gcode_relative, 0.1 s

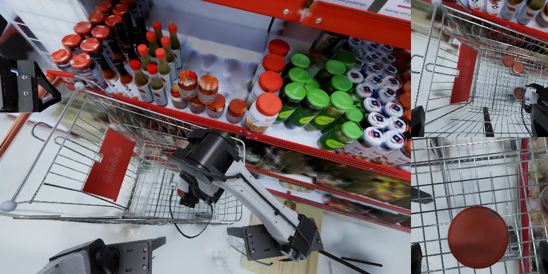R 204 36 -235, 17 44 -88, 94 -34 2, 91. L 276 264 319, 49 -1 -87, -5 -100 -1, 87. Camera 56 6 562, 44 -10 -89, -11 -99 5

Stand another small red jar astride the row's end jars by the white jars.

T1 G91 G1 X1.0 Y1.1 Z-7.7 A0.0 B-0.2 C-0.1 S92.4
T2 G91 G1 X0.0 Y0.0 Z0.0 A0.0 B0.0 C0.0 S86.5
